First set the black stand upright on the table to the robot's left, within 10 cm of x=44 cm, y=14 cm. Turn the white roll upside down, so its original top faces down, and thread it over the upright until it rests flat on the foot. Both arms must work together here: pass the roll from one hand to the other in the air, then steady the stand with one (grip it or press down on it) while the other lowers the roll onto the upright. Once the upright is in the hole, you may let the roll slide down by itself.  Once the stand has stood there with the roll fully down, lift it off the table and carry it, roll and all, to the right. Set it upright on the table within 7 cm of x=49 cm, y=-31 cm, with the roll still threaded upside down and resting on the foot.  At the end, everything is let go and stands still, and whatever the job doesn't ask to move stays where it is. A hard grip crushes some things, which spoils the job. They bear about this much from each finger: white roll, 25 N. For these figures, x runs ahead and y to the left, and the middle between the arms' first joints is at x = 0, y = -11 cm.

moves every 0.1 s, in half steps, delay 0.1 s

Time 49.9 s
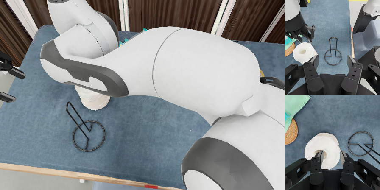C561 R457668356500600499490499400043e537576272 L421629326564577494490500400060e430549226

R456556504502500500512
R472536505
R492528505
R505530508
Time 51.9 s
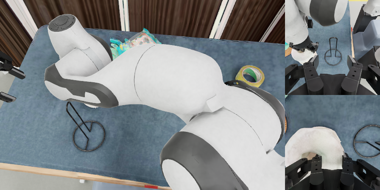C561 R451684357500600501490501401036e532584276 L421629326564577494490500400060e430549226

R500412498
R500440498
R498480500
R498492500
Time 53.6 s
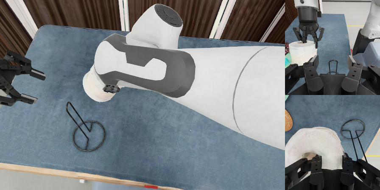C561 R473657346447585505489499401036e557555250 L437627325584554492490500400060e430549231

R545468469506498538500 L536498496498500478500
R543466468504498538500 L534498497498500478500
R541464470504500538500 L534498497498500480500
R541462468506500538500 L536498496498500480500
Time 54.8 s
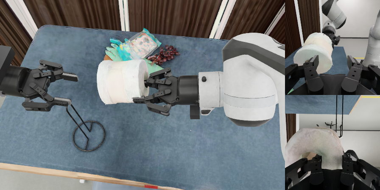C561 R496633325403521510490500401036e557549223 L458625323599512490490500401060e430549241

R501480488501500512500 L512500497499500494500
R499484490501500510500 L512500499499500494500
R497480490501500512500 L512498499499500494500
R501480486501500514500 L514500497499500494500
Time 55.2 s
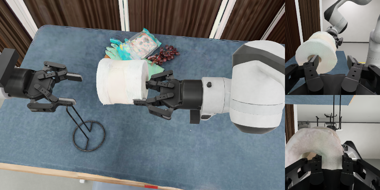C561 R496629322401510510490499401036e557548221 L461625323599506490490500400060e431549242

R501484488503500510500 L510500497500500496500
R499484490503500510500 L508498497499500494500
R499484492501500510500 L510500497
R501484490501500510500 L510502499500500496500
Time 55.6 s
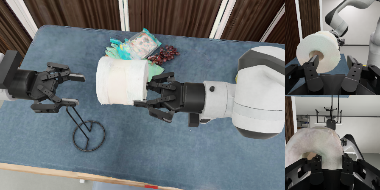C561 R496626320401504510490500401036e557548220 L463625323599503490490501400060e431550243

R499486492501500508500 L510500499500500496500
R498490496 L506500497
R498496498 L502502498
R500496502
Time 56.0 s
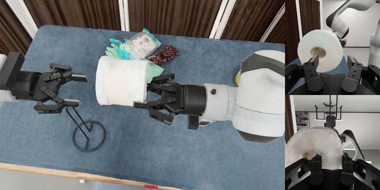C561 R496625319401500510490499401036e557548220 L464625323600500491491501400060e431550244

R500496500
R500496500
R498496500
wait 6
L522500498
L544500498500502500500
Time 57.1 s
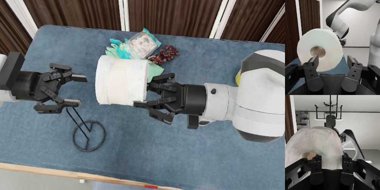C561 R496624319401500510490500401036e557548220 L464625322600500490490501400060e431550244

L562500498
L562498500500500500500
L548498497
L540498496
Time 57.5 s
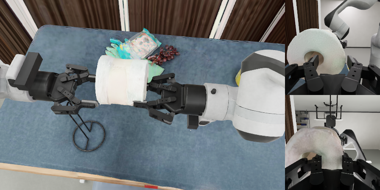C561 R496624319401500510490500401036e557548220 L476625321599500488488501401060e432549241

L524500500
L518500500
L506500501500498500475
L502500502500500500475
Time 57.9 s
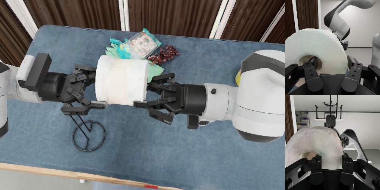C561 R496624319401500510490500401036e557548220 L480625321599500489489500401059e432549239

L500498502500500500478
L500498502500500500487
hold
hold
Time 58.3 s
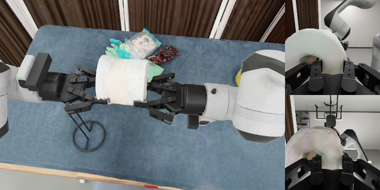C561 R496624319401500511489499401036e557548220 L480624321599500489489500401035e432549239

R500500500500500500524
R500500500500500500524
R500500500500500500521
R502502500500500500512
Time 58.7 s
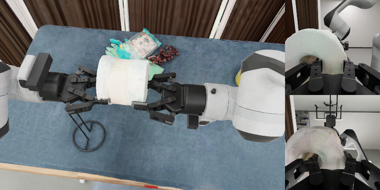C561 R496624319401499510490500401052e557548220 L481624321599500488488500401035e432549239

L474500503
L450500505
L438500504501500510500
L448500501502500522500
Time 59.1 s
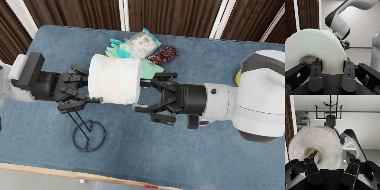C561 R496624319401499510490499401060e557548220 L474625322599501489489500401035e432549240

R502518500502500496500 L468496499503500532500
R502534500499500494500 L476494496504500536500
R498556502499500490500 L481494494504500536500
R496566502499498490500 L481494492504500536500
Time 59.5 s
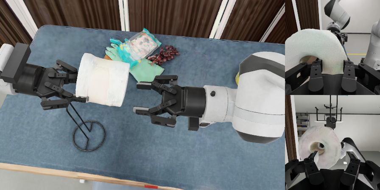C561 R496629318401503511489500401060e558548222 L467624322597523490489500401035e431549230

R490570503499498488500 L481494490504500536500
R486568503499500488500 L483492488504500538500
R478566504499500488500 L485488487504500536500
R472562503499500488500 L485488487504500536500
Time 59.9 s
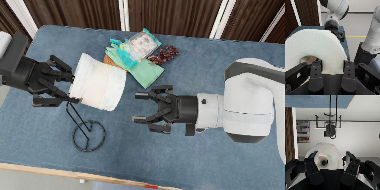C561 R495644318401511510490500400060e560549231 L463623320587548490489500401035e431550217

R467562507501500488500 L485488487504500536500
R465560508501500488500 L487488489506498538500
R459556508499500488500 L487486487506498538500
R457556508499500488500 L484488485504500536500
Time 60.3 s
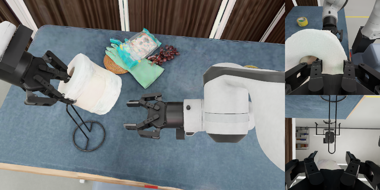C561 R488656319402520509491500400060e562551239 L461620318571570492489500401035e433552207

R452554507499500488500 L485490487504500536500
R450552507499500490500 L483490492504498536500
R451548509499500488500 L481488490506498538500
R449548509499502488500 L479490490506500536500
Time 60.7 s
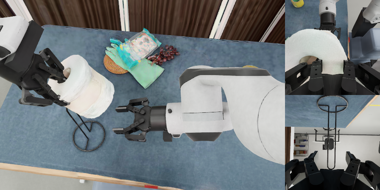C561 R478668320404528508492500400060e562554249 L457618315550587494490500401035e437554200

R447546509499502488500 L475494494506500536500
R450542507499500490500 L476498496503500534500
R469528507499500494500 L484498500502500522500
R477520508501502494500 L488498501502500516500
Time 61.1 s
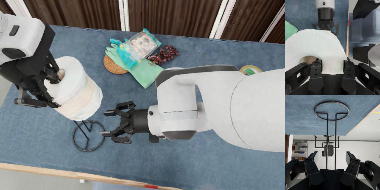C561 R468676321407535508492499400060e560558257 L453617314527596497489500401035e440556196

R478522504501500494500 L484502502504498516500
R472522501499500494500 L486500501504498518500
R476518504500500496500 L490500499503500514500
R486514505500502496500 L490500499501500512500
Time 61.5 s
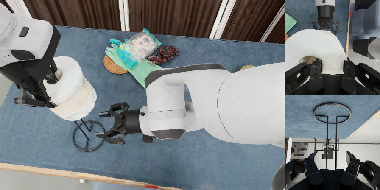C561 R464681321408539507492500400060e558561261 L451617314516599498490500401035e442556195

R486512503 L490502501501500512500
R486512501500500496500 L490500503503500514500
R486510503 L488500503504500516500
R488510503 L488502501504500516500
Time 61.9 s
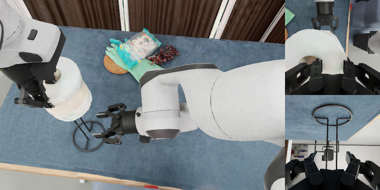C561 R461683321409541508492500400060e557563264 L449618314507600499490499401035e443556195

R488510501500500496500 L490502501503500514500
R494508501 L494500503503500508500
R494502503 L496500500
hold
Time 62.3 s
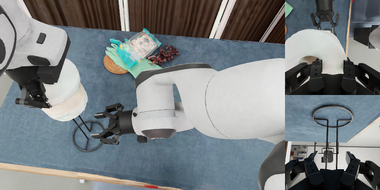C561 R459684322410542507492500400060e556563265 L448618314500600500490500401035e444557194

hold
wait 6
R484506500
R468512501
R456518502 L500502502
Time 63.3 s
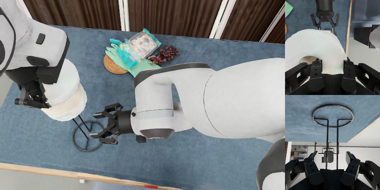C561 R457685322410542507492500400060e556564266 L447618314500600500490500401035e444557194

R456518506
R467514507 L500502500
R474512505 L500502500
R484508502 L500504500
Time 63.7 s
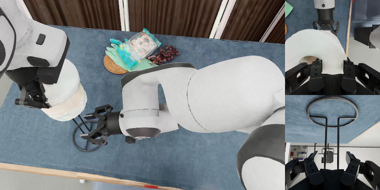C561 R449688322410543507492500400060e552569271 L447619314500600500490500401035e444557194

R490506501 L500504502
R496502502500502500467 L500504502
R500500502500502502467
R500498500500500502470
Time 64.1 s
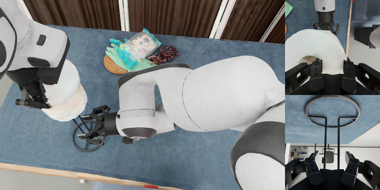C561 R447689323410543508491500400052e551570272 L447619314500600500490500401035e444557194

R502498500500498500480 L500502500
R502498500500498500490 L500512500
R502500500500500500494 L498524500
R502500500500500500494 L500538502
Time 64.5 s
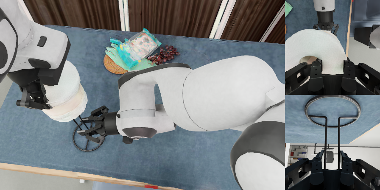C561 R447689323410542508492500400033e551570272 L447621314500600500490500401035e444557194

R502500500500500500494 L500544502
L500548500
L500548500
L502542500
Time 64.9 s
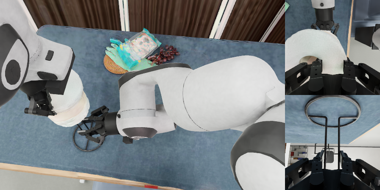C561 R448689323410542508491500400033e551570272 L447630314499600500490500401035e444557194

L502534502
L502526502
L502514502
L502514500
